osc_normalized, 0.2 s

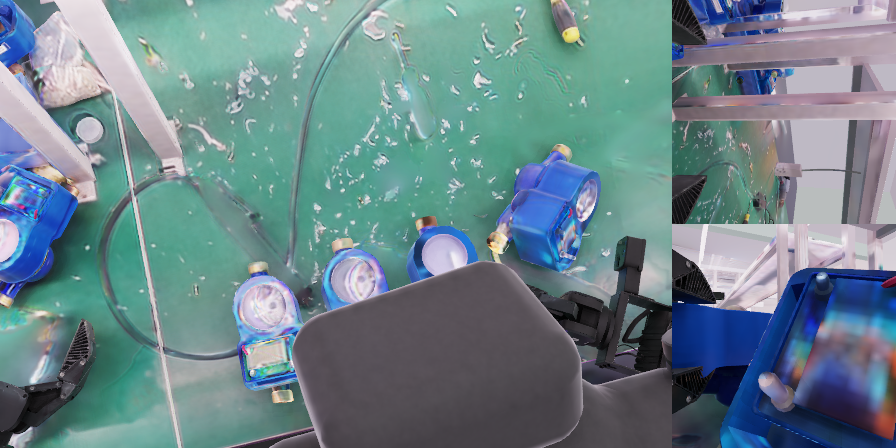R 199 -168 87, 52 85 0, -2 1 -100, 54. L 295 337 237, 84 -53 -7, -54 -84 -1, 108. Camera 68 56 1176, 23 -6 -97, -24 -97 0

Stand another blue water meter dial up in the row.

[-0.005, -0.006, -0.019, 0.000, -0.025, 0.010, 0.75, 0.000, 0.000, 0.000, 0.000, 0.000, 0.000, -1.00]
